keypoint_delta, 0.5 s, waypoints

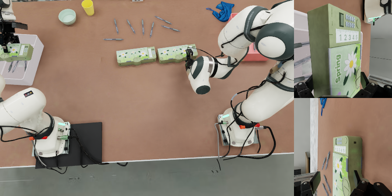R 249 1026 670, -4 49 87, 10 87 -48, 70. L -817 978 659, 0 57 -82, 1 -82 -57, 89. Camera 1105, 0 94 35, 100 0 0

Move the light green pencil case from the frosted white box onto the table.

R500492494506508498510499501 L502501501501502501502501503
